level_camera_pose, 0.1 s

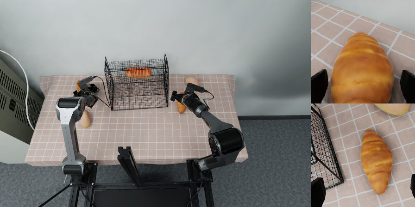R 171 871 534, 0 83 56, 95 17 -25, 99. L -442 983 672, -47 52 72, 84 2 54, 85. Camera 1003, 2 87 50, 100 -2 0
R543718384500583556595517475099 L390746418453552572584502554085

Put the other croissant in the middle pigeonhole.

R546720382490576564597523487099 L389746418454553571584501553042
